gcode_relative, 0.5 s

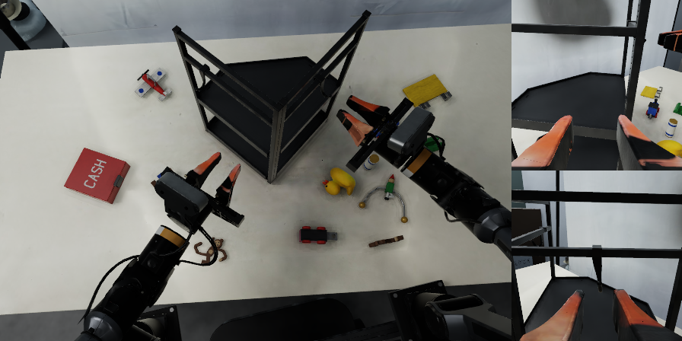R 362 -125 297, 73 68 1, 68 -73 -1, 27. L 289 100 257, 79 -61 -11, -61 -79 2, 37. Camera 73 59 874, 31 -2 -95, -8 -100 -1

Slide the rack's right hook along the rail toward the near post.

T1 G91 G1 X-1.1 Y0.4 Z-0.7 A-0.3 B0.1 C-0.2 S26.1
T2 G91 G1 X0.8 Y-27.7 Z5.4 A-0.8 B-2.2 C-4.3 S27.6
